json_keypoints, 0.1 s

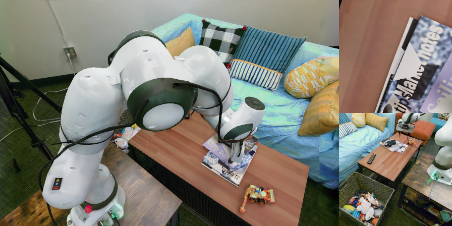R 490 -300 624, 0 -2 -100, 93 37 -1, 85. Camera -38 -350 1382, 53 43 -73, 63 -78 0
{"arm": {"points": [490.1, -298.1, 743.6, 440.8, -319.1, 624.2, 538.3, -280.8, 623.1]}}

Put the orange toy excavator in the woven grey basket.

{"arm": {"points": [476.5, -386.5, 734.1, 427.6, -406.1, 613.9, 525.7, -365.8, 614.2]}}
